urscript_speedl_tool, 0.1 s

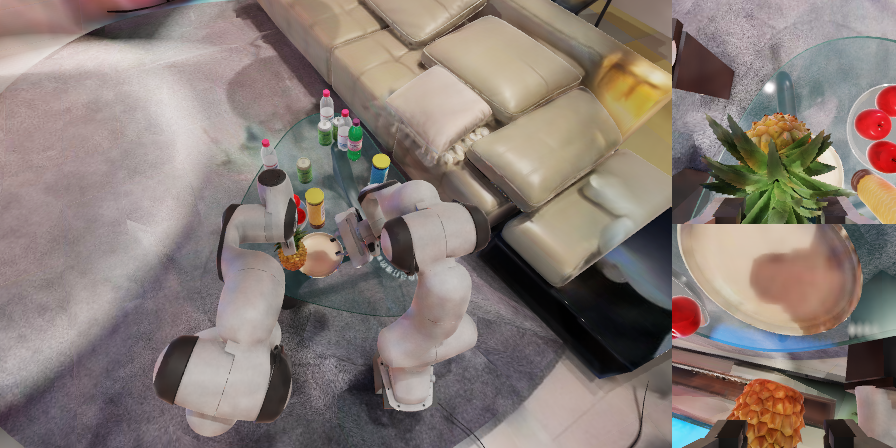R -4 1111 560, -87 44 -22, 36 26 -90, 40. L -158 958 531, 0 100 0, -23 0 97, 35. Camera 1268, 0 86 51, 100 0 0

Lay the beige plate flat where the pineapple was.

speedl(in_tool([0.028, 0.026, 0.005, -0.17, 0.49, -0.47]), a=5) # right
rq_move(177) # right
speedl(in_tool([0.000, 0.000, 0.000, 0.00, 0.00, 0.00]), a=5) # left
rq_move(173) # left
